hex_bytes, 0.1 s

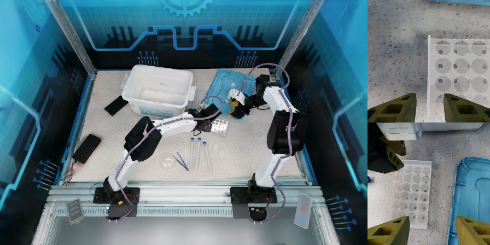R 227 826 547, -68 72 15, 20 -1 98, 40. L 93 908 510, 14 87 48, 96 -1 -27, 23. Camera 959, 0 87 50, 100 0 0

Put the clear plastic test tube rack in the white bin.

80080080080080080090F7FA7F980A80A7F87FFC1F
